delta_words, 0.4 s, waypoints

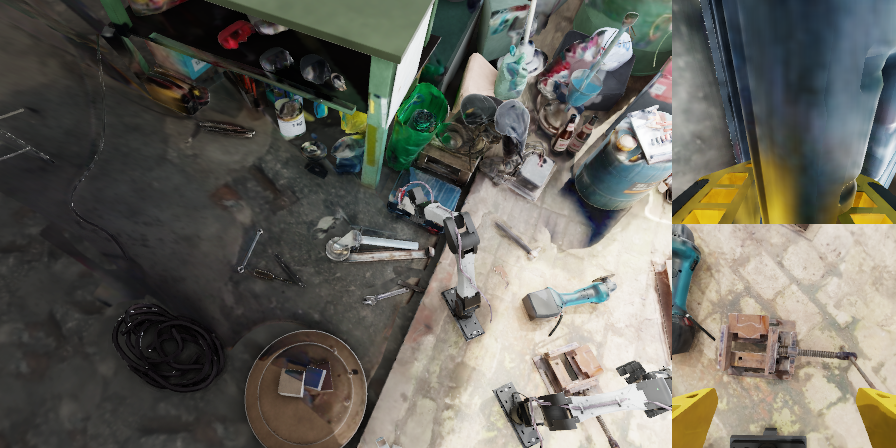R 921 1401 135, 41 90 17, 40 -1 -92, 94. L 381 1717 901, 18 88 43, 45 -47 76, 26. Camera 1775, 0 90 44, 100 0 0

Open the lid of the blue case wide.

R right 0 L right 8 up 4 away 5 tipaway 12 ccw 2 tipright 11 close 3
